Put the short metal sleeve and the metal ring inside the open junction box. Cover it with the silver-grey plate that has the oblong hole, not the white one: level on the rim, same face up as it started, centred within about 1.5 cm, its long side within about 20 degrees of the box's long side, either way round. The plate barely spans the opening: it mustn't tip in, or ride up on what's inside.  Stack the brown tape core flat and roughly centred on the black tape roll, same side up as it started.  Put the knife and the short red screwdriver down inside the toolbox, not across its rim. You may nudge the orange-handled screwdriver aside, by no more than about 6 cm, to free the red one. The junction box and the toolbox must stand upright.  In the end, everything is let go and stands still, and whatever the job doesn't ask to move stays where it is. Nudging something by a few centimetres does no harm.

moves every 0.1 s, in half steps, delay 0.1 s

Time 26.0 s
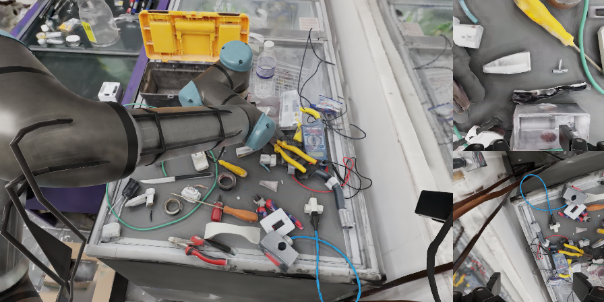C556 R578591285518588545408499539087 L508687401498598517401500487057

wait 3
L502488499
L501476498
L502464493
L502452493
L504448493
L504446493
L504448493
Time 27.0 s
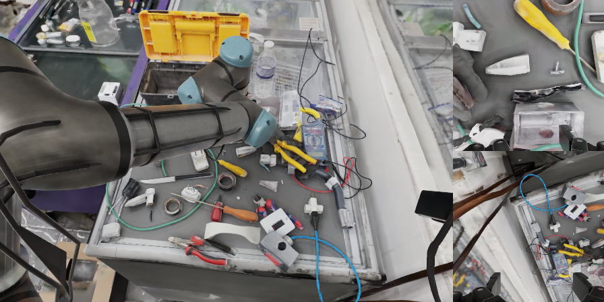C556 R578591285518588545408499539087 L508682400498599517401500487057

L503458495
L501470498
L502480499
L502488499
L502490499
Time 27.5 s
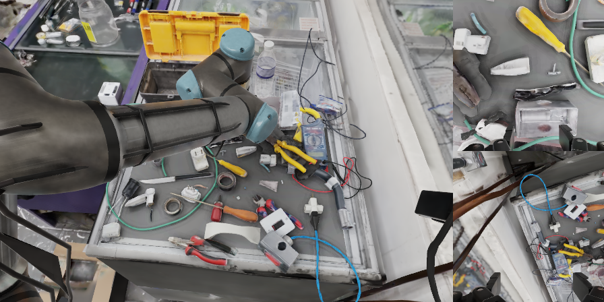C556 R578591285518588545408499539087 L508678399498599517401500487057

L502494501
L501496502
hold
hold
L471502494498500501500
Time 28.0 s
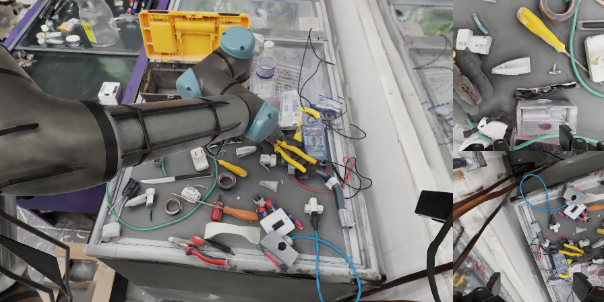C556 R578591285518588545408499539087 L508677399498598517401500487057

L398506473492500500500
L303514439484500501500
L217524395475500499500
L255522403479500500500
L233528372476500497500
L310524397482500497500
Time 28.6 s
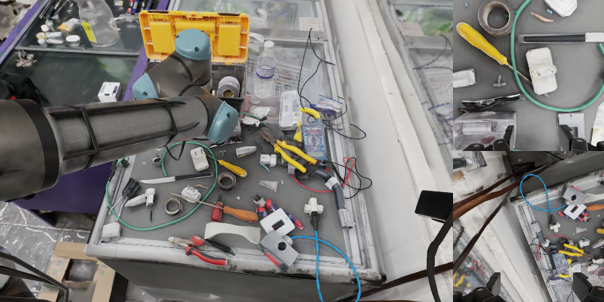C556 R578591285518588545408499539087 L477678389498600508401499487057

L307528381482500497500
L341526392486500496500
L384520417489500497500
L425514443493500498500
L459510466
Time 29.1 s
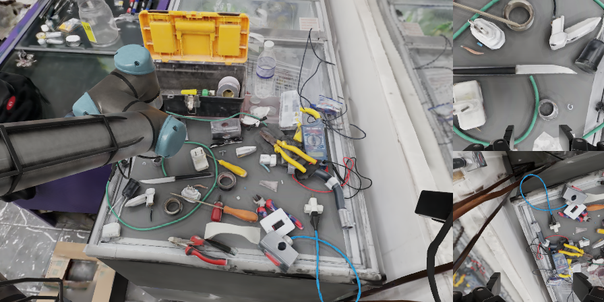C556 R578591285518588545408499539087 L453682374500600501401500487057

L480506483
L489504491
L494504495
L497504497
hold
